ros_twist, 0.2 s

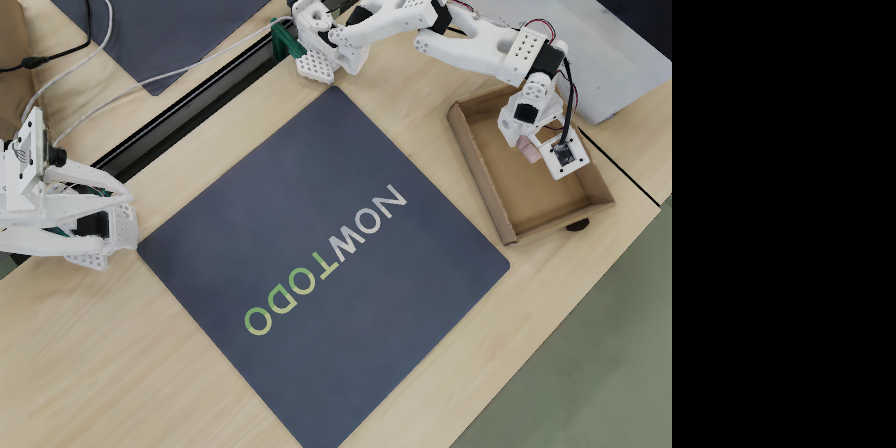R 292 103 78, 27 11 -95, -23 -96 -18, 16. Camera 267 -285 617, -11 17 -98, 67 74 6

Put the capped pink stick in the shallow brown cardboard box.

twist: {linear: {x: 0.014, y: 0.079, z: -0.096}, angular: {x: 0.01, y: -0.04, z: 0.24}}
gripper: {position: 0.000}
